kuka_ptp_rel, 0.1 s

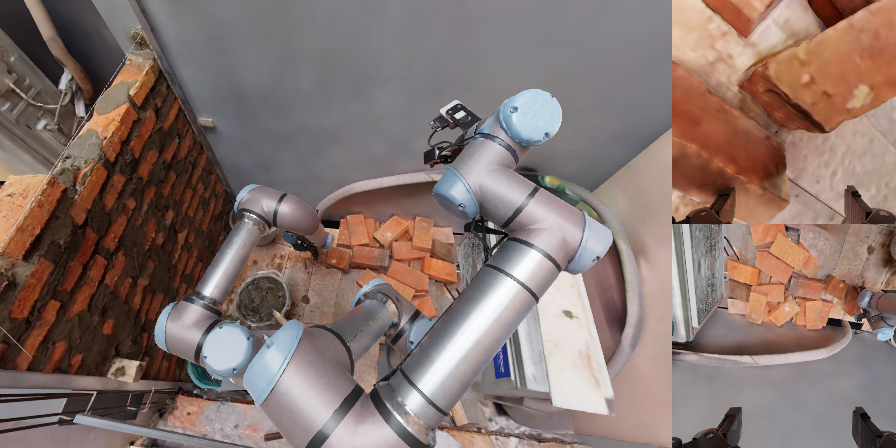R joints 45 -127 110 -94 -70 -41, 372 -292 1044, 50 -1 -87, -1 100 -1, 88. L joints 69 2 71 -147 -102 -137, 552 108 111, -33 -9 -94, -83 -45 33, 88. Camera -108 -19 1615, 49 0 -87, -2 -100 -1

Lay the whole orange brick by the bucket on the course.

R: GRIP(87.6)
L: PTP_REL {A1 -0.37, A2 -0.11, A3 0.12, A4 -0.10, A5 -0.11, A6 -0.36}
